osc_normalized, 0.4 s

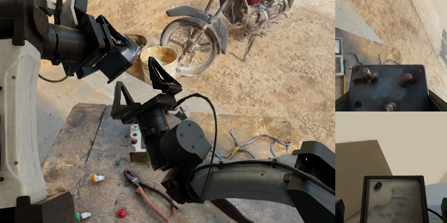R 346 107 411, 83 27 49, 16 72 -67, 98. L 364 150 458, 61 -61 -51, -14 -72 68, 63. Camera -117 72 737, 73 -5 -68, -6 -100 0

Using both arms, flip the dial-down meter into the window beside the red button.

[0.068, 0.067, 0.086, 0.000, 0.000, 0.000, -1.00, 0.001, -0.001, -0.002, 0.000, 0.000, 0.000, 0.54]
